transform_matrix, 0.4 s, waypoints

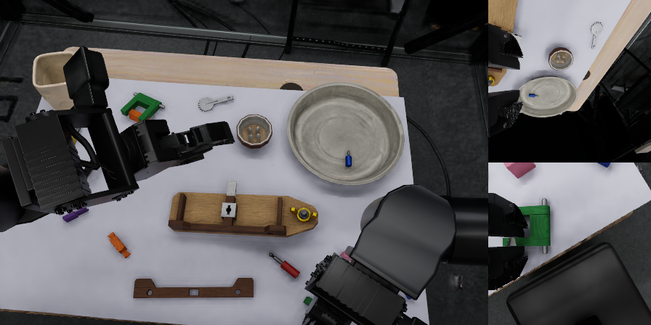R 214 -104 42, -1 0 -100, -87 50 0, 12. L 421 87 228, 48 -55 -69, 14 -73 67, 29. Camera 155 21 759, 41 3 -91, 7 -100 0
right matrix: -0.495 -0.869 -0.006 0.214 -0.869 0.495 -0.002 -0.104 0.005 0.005 -1.000 0.042; gripper: 0.012
left matrix: 0.868 0.136 0.478 0.421 0.416 -0.725 -0.548 0.087 0.272 0.675 -0.686 0.228; gripper: 0.029

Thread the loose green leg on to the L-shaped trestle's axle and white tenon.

right matrix: -0.497 -0.867 -0.020 0.213 -0.867 0.497 -0.004 -0.105 0.013 0.015 -1.000 0.040; gripper: 0.026
left matrix: 0.866 0.146 0.479 0.420 0.422 -0.726 -0.543 0.086 0.268 0.672 -0.690 0.227; gripper: 0.031
